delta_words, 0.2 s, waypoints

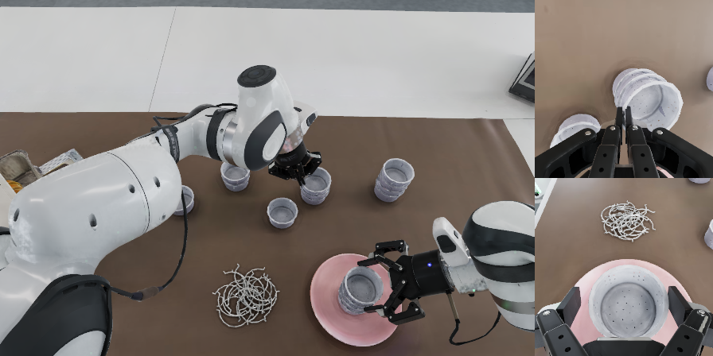R 200 686 207, -78 63 0, 3 4 100, 88. L 98 710 481, 32 95 1, 95 -32 3, 6. Camera 792, 1 83 56, 100 -2 0

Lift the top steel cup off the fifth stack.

R left 2 down 4 away 6 tipaway 0 L right 3 down 5 away 6 ccw 1 close 6
